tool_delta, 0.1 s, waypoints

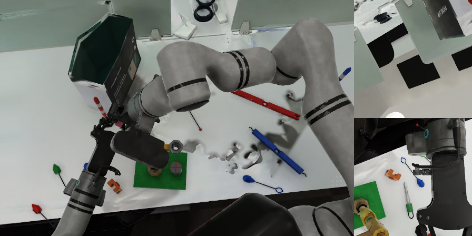R -122 682 254, -41 90 15, -85 -44 28, 28. L -134 708 270, 35 -9 93, -85 -45 27, 22. Camera 1017, 0 93 36, 100 0 0

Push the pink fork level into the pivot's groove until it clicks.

R496505469499500500501 L500500500500500499478
